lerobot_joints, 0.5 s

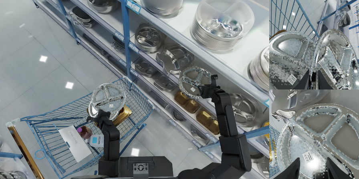R joints -28 50 13 -89 -63 0 59, 530 -394 87, 72 24 -65, 17 -97 -17, 41. L joints 4 7 -5 110 43 63 -10, 432 237 -53, 76 38 -53, 65 -32 70, 11. Camera 77 17 1067, 41 0 -91, -2 -100 0
{"right_j1.pos": -27.7, "right_j2.pos": 49.5, "right_j3.pos": 12.6, "right_j4.pos": -89.1, "right_j5.pos": -62.9, "right_j6.pos": -0.4, "right_j7.pos": 58.8, "right_grip.pos": 41, "left_j1.pos": 4.2, "left_j2.pos": 7.4, "left_j3.pos": -5.1, "left_j4.pos": 110.1, "left_j5.pos": 43.4, "left_j6.pos": 62.6, "left_j7.pos": -10.1, "left_grip.pos": 11}

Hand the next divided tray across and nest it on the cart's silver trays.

{"right_j1.pos": -28.6, "right_j2.pos": 52.3, "right_j3.pos": 11.8, "right_j4.pos": -80.7, "right_j5.pos": -58.1, "right_j6.pos": 6.9, "right_j7.pos": 54.1, "right_grip.pos": 42, "left_j1.pos": 4.1, "left_j2.pos": 9.6, "left_j3.pos": 0.9, "left_j4.pos": 104.9, "left_j5.pos": 50.5, "left_j6.pos": 59.8, "left_j7.pos": 1.4, "left_grip.pos": 0}
